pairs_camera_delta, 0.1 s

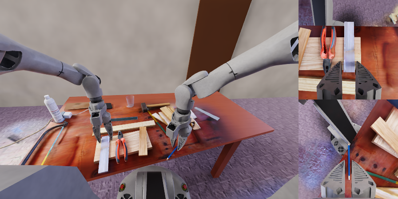R 149 259 604, 0 87 50, -72 -34 60, 24. L -257 231 643, 5 93 36, -96 14 -23, 56. Base. Camera 562, -1 -86 -51

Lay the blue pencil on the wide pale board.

R: position x=+1 y=-1 z=+2 rotation rx=+0.2 ry=+0.2 rz=-0.1 grip=+2 | L: position x=+0 y=+0 z=+0 grip=+1 | base forward=+0 left=+0 turn_left=+0.0
